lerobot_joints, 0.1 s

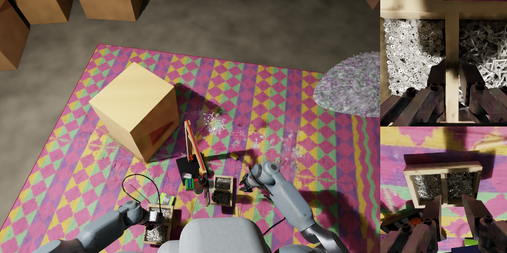R joints -54 50 4 100 147 34 78, 373 -203 172, 5 25 -97, -99 16 -1, 26. L joints 51 -26 33 -102 7 18 41, 220 238 80, -4 -27 -96, -99 11 1, 14. Camera 42 43 1476, 48 0 -88, -3 -100 -2
{"right_j1.pos": -53.5, "right_j2.pos": 49.8, "right_j3.pos": 3.6, "right_j4.pos": 100.3, "right_j5.pos": 147.5, "right_j6.pos": 33.9, "right_j7.pos": 77.8, "right_grip.pos": 26, "left_j1.pos": 51.1, "left_j2.pos": -25.6, "left_j3.pos": 33.3, "left_j4.pos": -101.7, "left_j5.pos": 6.7, "left_j6.pos": 18.3, "left_j7.pos": 41.3, "left_grip.pos": 14}

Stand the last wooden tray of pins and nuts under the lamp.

{"right_j1.pos": -53.5, "right_j2.pos": 49.8, "right_j3.pos": 3.6, "right_j4.pos": 100.3, "right_j5.pos": 147.5, "right_j6.pos": 33.9, "right_j7.pos": 77.8, "right_grip.pos": 27, "left_j1.pos": 51.6, "left_j2.pos": -28.3, "left_j3.pos": 32.7, "left_j4.pos": -104.6, "left_j5.pos": 5.2, "left_j6.pos": 25.7, "left_j7.pos": 40.0, "left_grip.pos": 0}
